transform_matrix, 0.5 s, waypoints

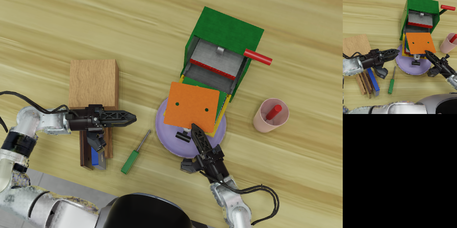R 268 -11 160, 72 69 3, -2 6 -100, 3. L 234 129 208, 35 -93 -5, 0 -6 100, 23. Camera 73 -18 978, 25 8 -97, 31 -95 0
right matrix: 0.689 -0.022 0.725 0.268 -0.723 0.064 0.688 -0.011 -0.061 -0.998 0.028 0.160; gripper: 0.003
left matrix: 0.935 -0.001 0.355 0.234 0.354 -0.059 -0.933 0.129 0.022 0.998 -0.054 0.208; gripper: 0.023

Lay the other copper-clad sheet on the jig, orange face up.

right matrix: 0.510 -0.039 0.859 0.291 -0.860 0.012 0.511 -0.010 -0.030 -0.999 -0.027 0.132; gripper: 0.000
left matrix: 0.902 -0.086 0.423 0.214 0.302 -0.575 -0.760 0.133 0.309 0.813 -0.493 0.199; gripper: 0.024
